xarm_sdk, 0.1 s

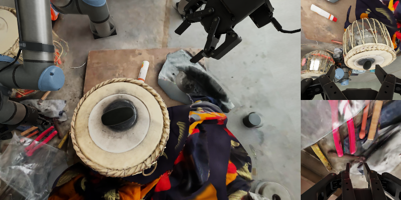R 525 -605 64, -6 4 -100, -90 -43 4, 32. L 575 -62 442, 4 -64 -77, 100 7 0, 84. Camera 795 -213 755, -33 10 -94, 27 96 1
right.set_servo_cartesian([525.2, -604.5, 63.6, 177.8, 3.6, -64.4])
right.set_gripper_position(310)
left.set_servo_cartesian([575.1, -61.7, 442.0, -179.9, 39.9, 94.0])
left.set_gripper_position(815)

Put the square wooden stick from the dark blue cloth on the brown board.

right.set_servo_cartesian([519.3, -653.6, 52.3, 175.8, 6.1, -74.4])
right.set_gripper_position(308)
left.set_servo_cartesian([575.1, -61.7, 442.2, -179.8, 39.8, 94.0])
left.set_gripper_position(817)
